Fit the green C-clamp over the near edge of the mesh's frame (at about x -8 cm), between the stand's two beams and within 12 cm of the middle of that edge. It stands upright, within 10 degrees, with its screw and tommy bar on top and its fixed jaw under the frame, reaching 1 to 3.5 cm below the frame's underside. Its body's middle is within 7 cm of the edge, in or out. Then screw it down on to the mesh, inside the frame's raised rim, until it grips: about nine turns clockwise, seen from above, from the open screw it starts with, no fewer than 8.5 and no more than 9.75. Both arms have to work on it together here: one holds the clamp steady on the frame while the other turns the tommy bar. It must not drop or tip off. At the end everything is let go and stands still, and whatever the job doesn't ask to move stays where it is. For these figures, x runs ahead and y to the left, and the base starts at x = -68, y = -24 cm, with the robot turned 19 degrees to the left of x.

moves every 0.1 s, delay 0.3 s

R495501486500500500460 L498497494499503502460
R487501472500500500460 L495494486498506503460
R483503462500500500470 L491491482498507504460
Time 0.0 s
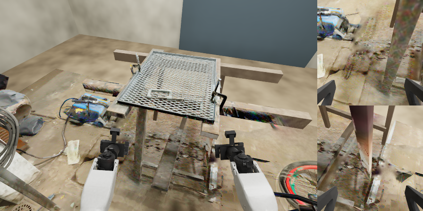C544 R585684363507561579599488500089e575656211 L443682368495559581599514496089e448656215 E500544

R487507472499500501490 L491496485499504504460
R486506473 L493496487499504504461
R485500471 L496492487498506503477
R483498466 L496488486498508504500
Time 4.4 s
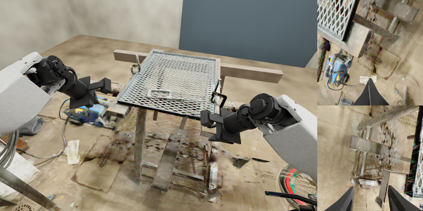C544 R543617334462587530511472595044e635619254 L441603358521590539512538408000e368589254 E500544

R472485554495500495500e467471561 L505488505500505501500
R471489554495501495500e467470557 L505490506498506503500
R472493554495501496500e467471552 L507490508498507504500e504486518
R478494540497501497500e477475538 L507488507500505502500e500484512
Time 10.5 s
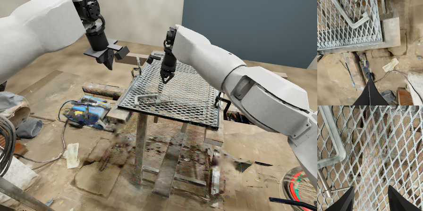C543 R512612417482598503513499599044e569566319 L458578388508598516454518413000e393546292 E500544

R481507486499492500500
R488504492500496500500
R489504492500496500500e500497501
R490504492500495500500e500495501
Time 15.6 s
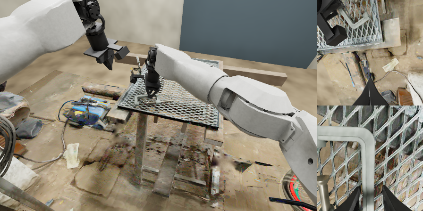C543 R494627406482598498487500599022e564569318 L458578388508598516454518413000e393546292 E500544

R499500500501500500487
R501490499502498499490
R502480498504496499490
R506475495508491498490
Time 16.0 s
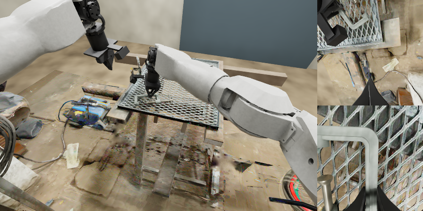C543 R493627406482598498487499599014e565569318 L458578388508598516454518413000e393546292 E500544

R511472494512488497490 Le498488498
R514469496515487498490 Le498485498
R516470496515487498490 L498496500
R515473494514487497490 L500490502
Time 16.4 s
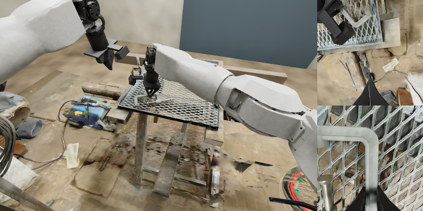C543 R494624403485599504478493597014e571568318 L458579388508598516454518413000e393546292 E500544

R512475492514487497490
R509475490515486497490 L498507499e498489498
R507477488515486497490 L499505499e498489498
R506479485515486498490
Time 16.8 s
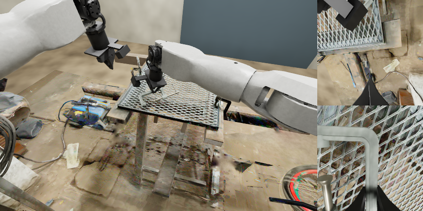C543 R499616401488597521460475588014e587565318 L459576388509598517454519413000e393543292 E500544

R506481485515486498490 L501492502
R506485482515486497490
R506486482515487497490 L499504499
R502487479515487498490 L500504499
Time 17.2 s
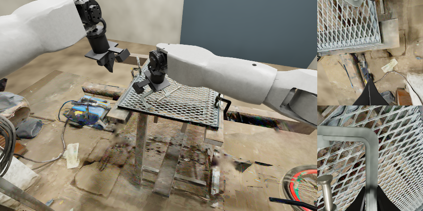C543 R500610395485591538442461572014e600562317 L458579387508598516454517413000e392542292 E500544

R501487478515486498490 L500502500
R501489478515486497490e524504490
R502489478515487497490e523507490
R501491478515487498490
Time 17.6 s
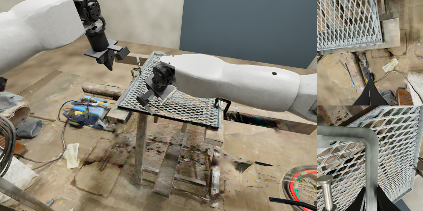C543 R501608387481583552428452550014e610560314 L458578388508598516454518413000e392541291 E500544

R501494475514486498490
R501491477515486498490
R501486479516487498490e521511488
R501485480516487498490e520515487
